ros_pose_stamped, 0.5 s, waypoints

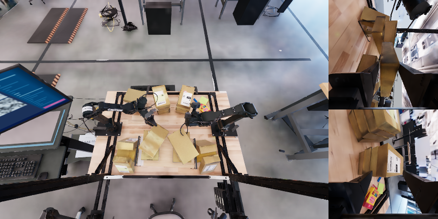R 112 -182 196, 81 27 -52, 56 -12 82, 73. L -41 78 233, -73 -66 -16, -8 -16 98, 40. Camera -302 8 1051, 43 1 -90, 0 -100 -1
right_pose: {position: {x: 0.1116, y: -0.1822, z: 0.1960}, orientation: {x: 0.609, y: 0.625, z: 0.434, w: 0.226}}
right_gripper: {position: 0.0728}
left_pose: {position: {x: -0.0414, y: 0.0777, z: 0.2328}, orientation: {x: 0.707, y: -0.287, z: -0.281, w: 0.583}}
left_gripper: {position: 0.0402}

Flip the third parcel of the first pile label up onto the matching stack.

right_pose: {position: {x: 0.1116, y: -0.1823, z: 0.1961}, orientation: {x: 0.609, y: 0.624, z: 0.434, w: 0.226}}
left_pose: {position: {x: -0.0407, y: 0.0779, z: 0.2637}, orientation: {x: 0.707, y: -0.288, z: -0.279, w: 0.583}}
left_gripper: {position: 0.0228}
